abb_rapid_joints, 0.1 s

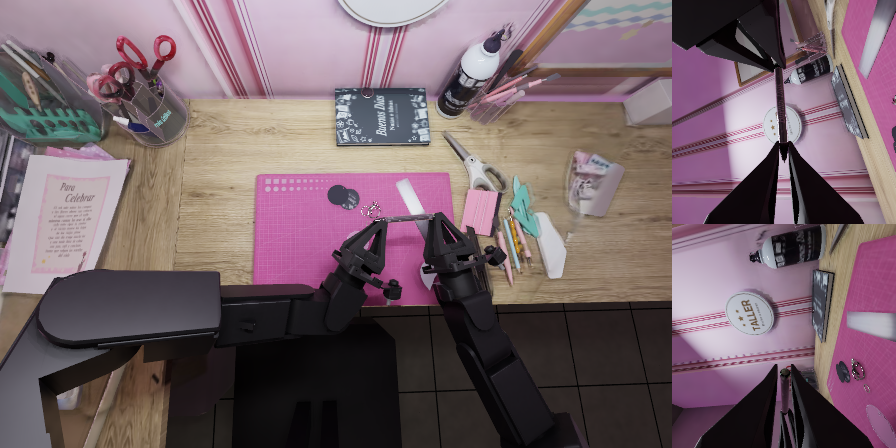R joints -1 36 21 -98 -133 7 -8, 469 -248 133, 97 24 2, -2 17 -99, 15. L joints 62 -3 -118 79 -48 14 -69, 455 -140 147, 84 -51 18, 35 26 -90, 10. Camera 368 -53 613, 19 -2 -98, -1 -100 2
T_ROB_R: MoveAbsJ [-1.4,35.7,21.4,-98.2,-133.3,6.8,-8.2], vmax, fine, tool0;
T_ROB_R: g_MoveTo 14.5;
T_ROB_L: MoveAbsJ [61.7,-3.3,-117.8,79.3,-48.2,13.7,-69.2], vmax, fine, tool0;
T_ROB_L: g_MoveTo 10.1;

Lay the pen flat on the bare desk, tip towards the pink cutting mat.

T_ROB_R: MoveAbsJ [-1.4,35.9,21.4,-97.6,-133.2,6.9,-7.9], vmax, fine, tool0;
T_ROB_R: g_MoveTo 34.3;
T_ROB_L: MoveAbsJ [61.4,-3.4,-117.2,79.3,-48.0,13.7,-69.3], vmax, fine, tool0;
T_ROB_L: g_MoveTo 0.0;
